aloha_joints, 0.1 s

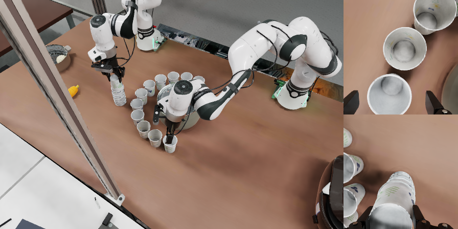R joints 51 9 -32 -121 7 128 -5, 524 -341 188, -1 0 -100, 35 -94 -1, 56. L joints -41 45 8 -78 -14 131 36, 635 75 118, 7 -17 -98, -88 -47 1, 89. Camera 1142 422 1090, -51 -33 -80, -53 85 -1
[-0.711, 0.782, 0.145, -1.355, -0.250, 2.282, 0.629, 1.00, 0.890, 0.154, -0.565, -2.119, 0.115, 2.231, -0.094, 0.62]

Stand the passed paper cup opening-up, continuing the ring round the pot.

[-0.723, 0.571, 0.155, -1.476, -0.259, 2.200, 0.605, 1.00, 0.903, 0.034, -0.565, -2.042, 0.054, 2.074, -0.039, 0.18]
